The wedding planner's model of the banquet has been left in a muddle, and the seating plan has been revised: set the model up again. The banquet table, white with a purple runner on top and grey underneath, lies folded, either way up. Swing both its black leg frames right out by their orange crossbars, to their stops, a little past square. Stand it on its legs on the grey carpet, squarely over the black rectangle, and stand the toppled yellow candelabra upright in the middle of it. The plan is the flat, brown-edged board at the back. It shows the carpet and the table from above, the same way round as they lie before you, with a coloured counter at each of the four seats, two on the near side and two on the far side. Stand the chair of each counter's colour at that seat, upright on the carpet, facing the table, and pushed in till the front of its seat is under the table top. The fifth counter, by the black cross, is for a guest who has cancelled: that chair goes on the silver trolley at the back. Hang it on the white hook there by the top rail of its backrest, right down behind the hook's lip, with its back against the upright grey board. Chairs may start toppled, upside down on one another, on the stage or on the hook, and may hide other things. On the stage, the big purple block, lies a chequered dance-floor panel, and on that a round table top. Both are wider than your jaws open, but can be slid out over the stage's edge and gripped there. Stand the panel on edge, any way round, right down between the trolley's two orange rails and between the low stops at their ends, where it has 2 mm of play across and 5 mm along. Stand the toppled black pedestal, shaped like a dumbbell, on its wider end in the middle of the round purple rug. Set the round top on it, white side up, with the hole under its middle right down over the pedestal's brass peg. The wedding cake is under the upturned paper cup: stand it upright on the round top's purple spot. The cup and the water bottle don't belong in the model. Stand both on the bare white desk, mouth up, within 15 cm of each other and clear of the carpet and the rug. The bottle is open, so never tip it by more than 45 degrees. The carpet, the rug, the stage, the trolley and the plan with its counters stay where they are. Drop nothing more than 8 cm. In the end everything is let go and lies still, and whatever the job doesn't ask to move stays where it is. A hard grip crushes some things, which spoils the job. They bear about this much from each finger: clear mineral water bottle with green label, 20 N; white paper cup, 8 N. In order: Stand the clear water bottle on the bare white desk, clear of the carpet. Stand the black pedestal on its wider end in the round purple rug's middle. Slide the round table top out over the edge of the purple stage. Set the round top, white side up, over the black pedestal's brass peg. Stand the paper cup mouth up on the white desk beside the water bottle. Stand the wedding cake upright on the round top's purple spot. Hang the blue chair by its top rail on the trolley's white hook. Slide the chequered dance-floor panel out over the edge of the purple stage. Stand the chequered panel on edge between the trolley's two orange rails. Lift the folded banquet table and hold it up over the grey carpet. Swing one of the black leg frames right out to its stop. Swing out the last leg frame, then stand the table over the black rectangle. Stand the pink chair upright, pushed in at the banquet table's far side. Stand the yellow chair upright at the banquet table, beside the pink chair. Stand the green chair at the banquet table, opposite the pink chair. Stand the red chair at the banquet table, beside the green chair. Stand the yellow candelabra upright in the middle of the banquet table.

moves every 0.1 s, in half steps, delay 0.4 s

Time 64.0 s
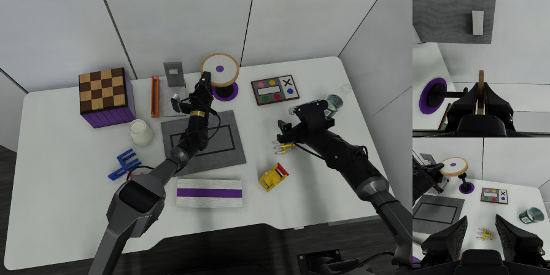C569 R560673330477568569595501530058 L506681374520503598500400503010

L521524506
L521524506
L518522504
L514518502
L510514499
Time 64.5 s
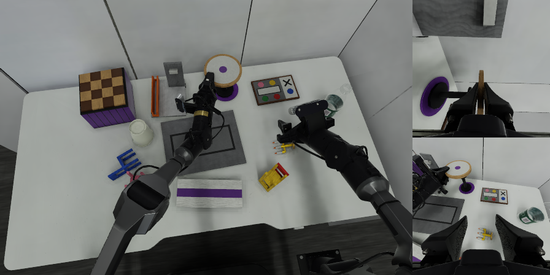C569 R560673330477568569595501530058 L509684376519503598500400504010

L510512499
L510510499
L508510499
L506508499
L504504500
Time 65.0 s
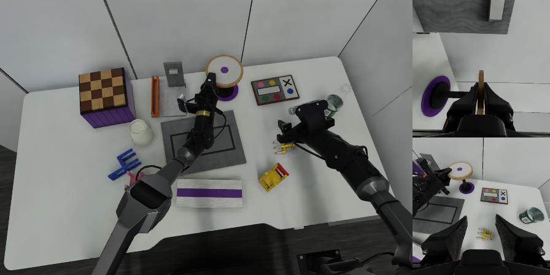C569 R560673330477568569595501530058 L510686377519504598500400504010

hold
hold
hold
hold
L500494496502498500490
